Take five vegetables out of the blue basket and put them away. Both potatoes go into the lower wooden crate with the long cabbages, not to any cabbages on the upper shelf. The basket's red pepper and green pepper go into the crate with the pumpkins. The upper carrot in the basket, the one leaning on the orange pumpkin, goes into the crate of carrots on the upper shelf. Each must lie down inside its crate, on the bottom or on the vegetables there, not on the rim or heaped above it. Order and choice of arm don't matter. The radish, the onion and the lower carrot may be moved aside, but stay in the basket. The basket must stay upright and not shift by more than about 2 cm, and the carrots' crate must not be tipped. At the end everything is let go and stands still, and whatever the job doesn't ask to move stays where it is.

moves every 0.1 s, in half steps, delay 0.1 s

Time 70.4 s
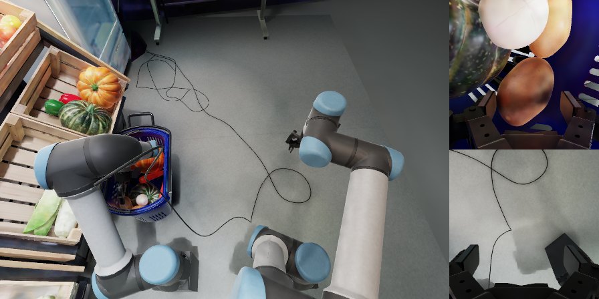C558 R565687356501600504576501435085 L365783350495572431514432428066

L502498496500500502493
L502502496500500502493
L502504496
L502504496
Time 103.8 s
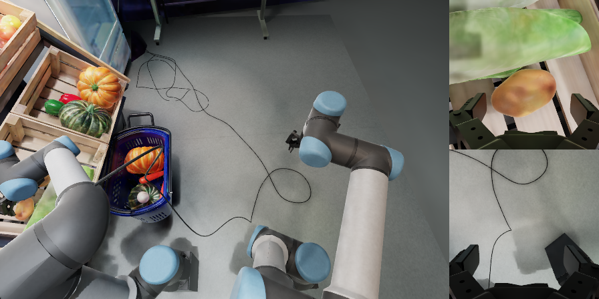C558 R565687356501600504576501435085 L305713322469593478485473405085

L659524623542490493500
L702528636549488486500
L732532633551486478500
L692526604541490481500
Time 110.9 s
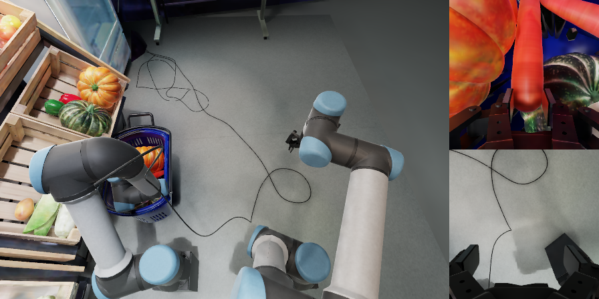C558 R565687356501600504576501435085 L381783378502594533550528418029

L490462467
L490460467
L492462469
L492460471
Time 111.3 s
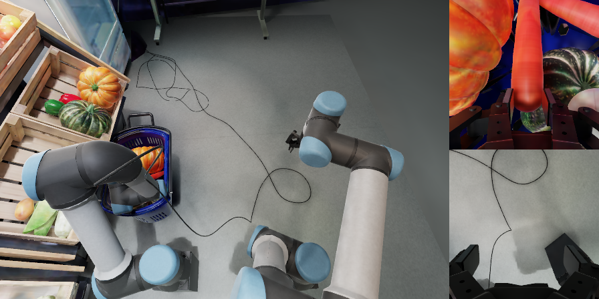C558 R565687356501600504576501435085 L380779374501595533550528418029

L494458472
L496456472
L496454474
L496452474
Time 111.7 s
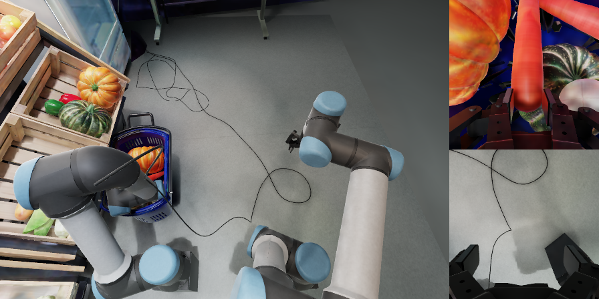C558 R565687356501600504576501435085 L380775371501595532550528418029

L496452474
L497462480
L497472486
L497482492
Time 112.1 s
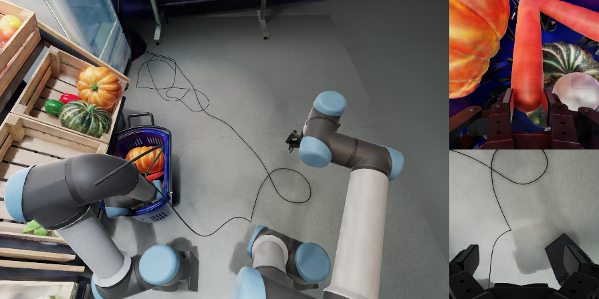C558 R565687356501600504576501435085 L380770369501595533550528418029

L498488494
L498492496
L498494498
L498496498
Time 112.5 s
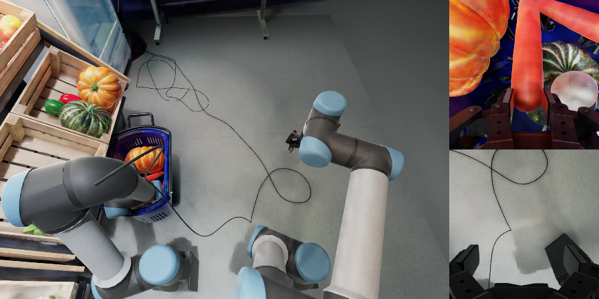C558 R565687356501600504576501435085 L380769368501595533550528418029

hold
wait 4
L496496504
L487478517502498500490
L474452534504494500490
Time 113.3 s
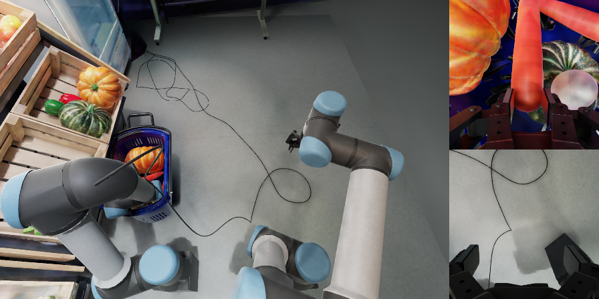C558 R565687356501600504576501435085 L380768368501595533550528418029

L456414553506492500490
L439372569508490501490
L425328576512488501490
L415284574514486503490
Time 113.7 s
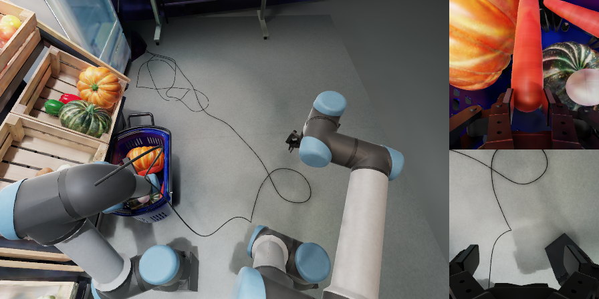C558 R565687356501600504576501435085 L374758374500594535553530420029

L432320555510488503490
L429288543512486503490
L430254525512486503490
L445298516510488503490
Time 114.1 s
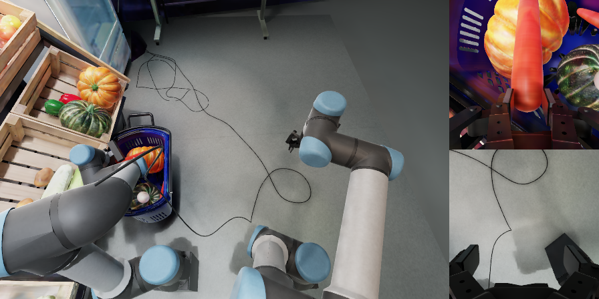C558 R565687356501600504576501435085 L365734381497592539557534425029

L444260498512486503490
L450232474512486503490
L462282473510488503490
L468254450512488503490
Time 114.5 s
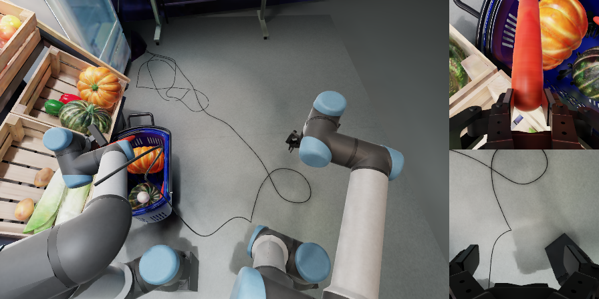C558 R565687356501600504576501435085 L359705380493590543560538430029

L479242427512486503490
L487294437510490503490
L496284420510488503490
L505288407510488503490
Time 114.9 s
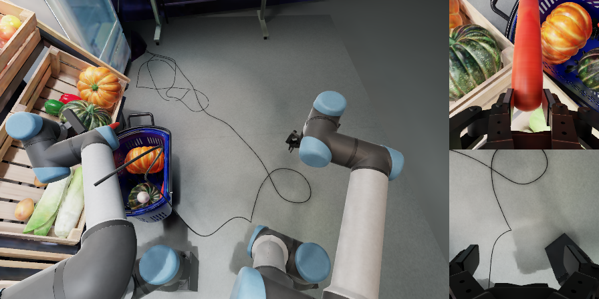C558 R565687356501600504576501435085 L356678373490588547563542434029

L513294399510490503490
L517316403508490503490
L516358421506492504490
L512406445504494502490
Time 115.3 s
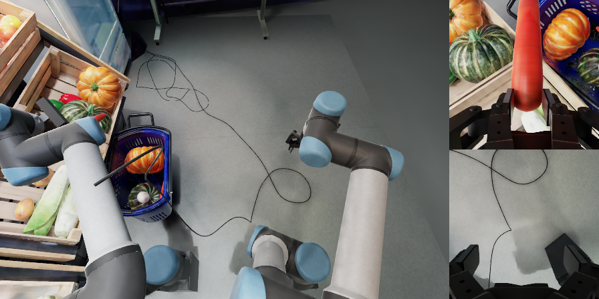C558 R565687356501600504576501435085 L357655361487586549565545439029

L508444467
L503470484
L501482492
L500490496
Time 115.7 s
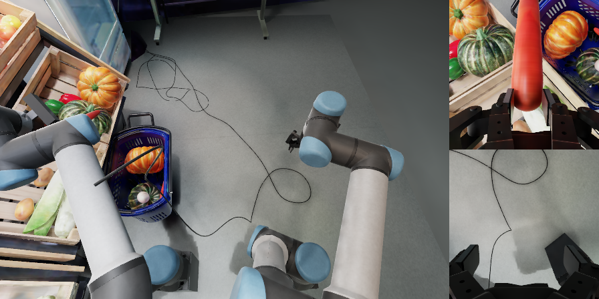C558 R565687356501600504576501435085 L359649358486586550566546440029

L500492498
L498496500
hold
hold
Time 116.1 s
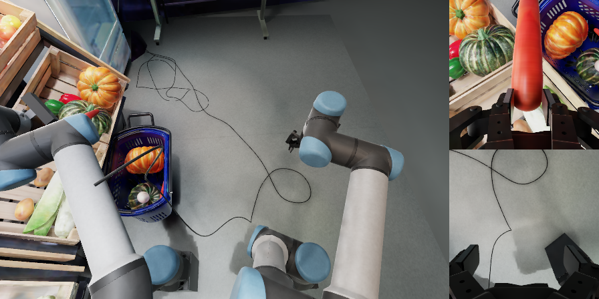C558 R565687356501600504576501435085 L359648357486585550566546440028

hold
L498504502
L498504502
L498504502
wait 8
L494494498
L470480496500494500490
L435460491498486498490
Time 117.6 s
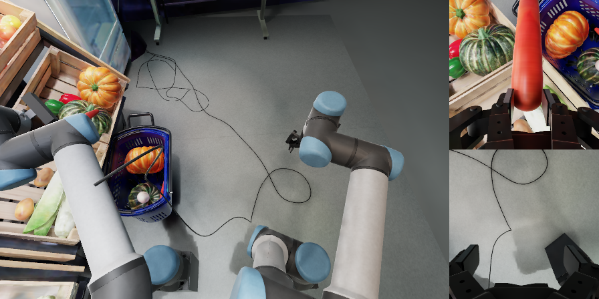C558 R565687356501600504576501435085 L358648357486586550566546441028

L390436480498476498490
L347414465498468496490
L308398446496458496490
L276390422496452496490
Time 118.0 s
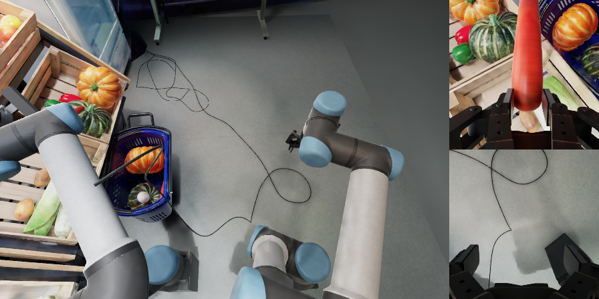C558 R565687356501600504576501435085 L344641355481586547572545447028

L321414433498462496490
L309416412496458496490
L299420388496456496490
L285422361496452494490
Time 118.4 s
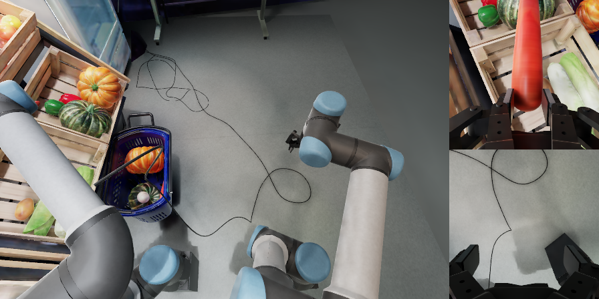C558 R565687356501600504576501435085 L320630346475587541581542460028

L329438382498462496490
L332446366498460496490
L343454359498462496490
L353460352498462496490
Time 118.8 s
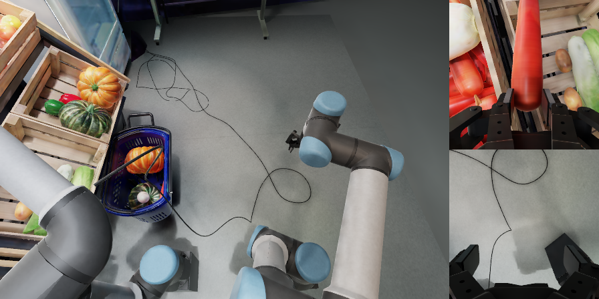C558 R565687356501600504576501435085 L298623331470589535588540474028

L371468359498466496490
L401476385500474496490
L436484420500482498490
L462490451500490498490
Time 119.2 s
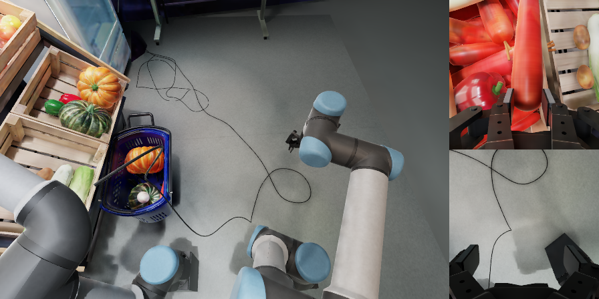C558 R565687356501600504576501435085 L283619315467589530591539486028

L482494473
L491496487
L498496494
L500496496
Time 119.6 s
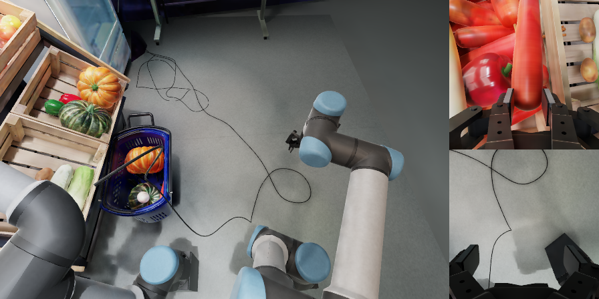C558 R565687356501600504576501435085 L281619312466590529592538488028

L500496498
hold
hold
hold
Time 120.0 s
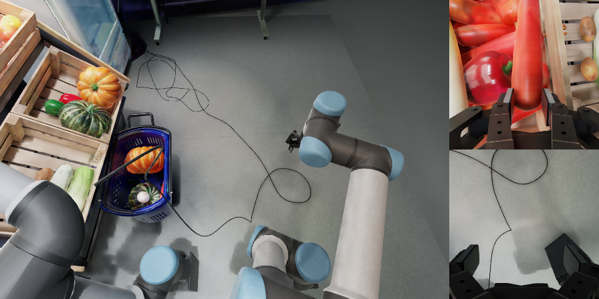C558 R565687356501600504576501435085 L281618312466590529592538488028

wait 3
L496512500
L492524501
L488534499
L486540499
L490532497
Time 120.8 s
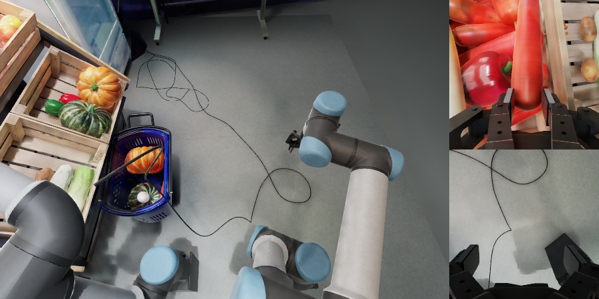C558 R565687356501600504576501435085 L279622312467590529592538488028

L490532497
L490532497
L488536497
L488538497
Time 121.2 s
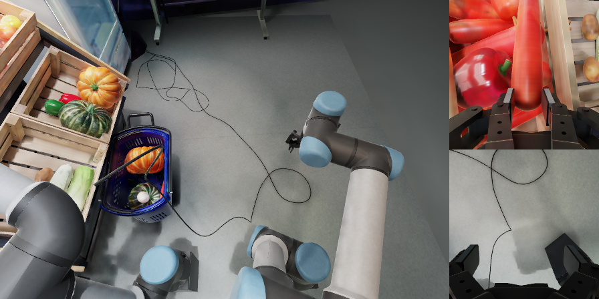C558 R565687356501600504576501435085 L278626312467590529592538488028

L490530497
L494520496500500502519
L498510496500500502519
L500504496500500502519
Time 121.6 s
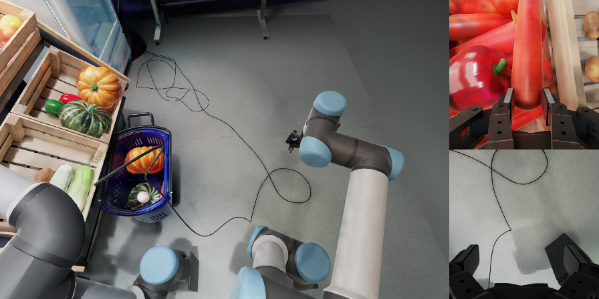C558 R565687356501600504576501435085 L276630312467590529592538488027

L502502498500500500520
L502500498500500500514
hold
hold
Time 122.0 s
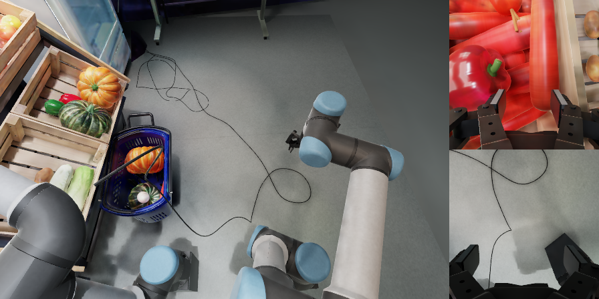C558 R565687356501600504576501435085 L276630312467590529592538488047

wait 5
L504488500
L510478499
L514468501
L518460501
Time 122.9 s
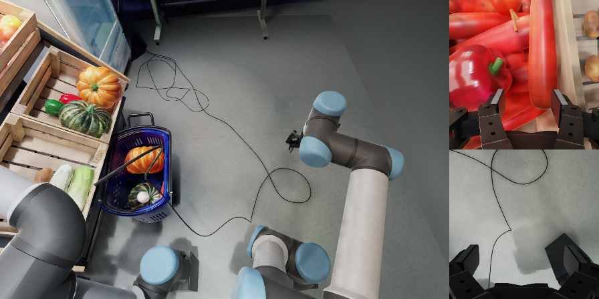C558 R565687356501600504576501435085 L277629311467590529592538488047

L516464501
L516462503
L518460503
L518456503
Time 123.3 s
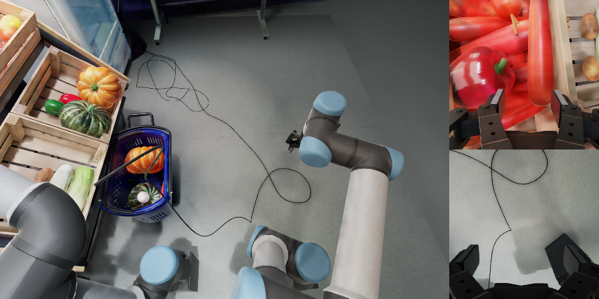C558 R565687356501600504576501435085 L279624311467590529592538488047

L520454503
L516462503
L520464503500500500538
L522468502500498500538
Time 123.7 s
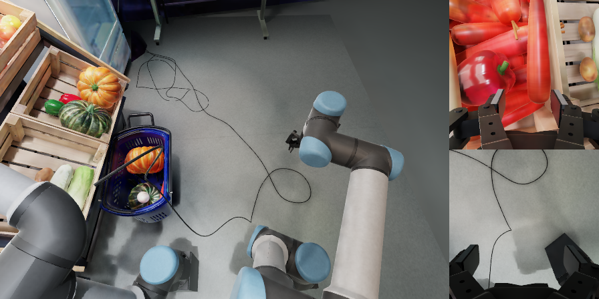C558 R565687356501600504576501435085 L281619311467590530592538488047

L526468504500498500538
L530464504498500502537
L534464502498500502524
L534462502498500502509
